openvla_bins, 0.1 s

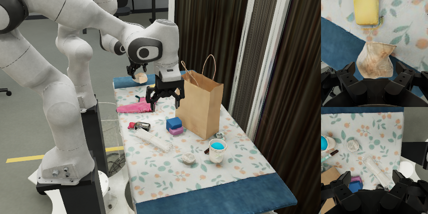R 18 4 1016, 0 84 55, -97 13 -20, 85. L -134 -208 1682, 18 73 66, -72 55 -41, 85. Camera 818, 0 -84 -55

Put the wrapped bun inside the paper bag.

128 128 128 128 128 128 255 128 130 130 128 128 128 254
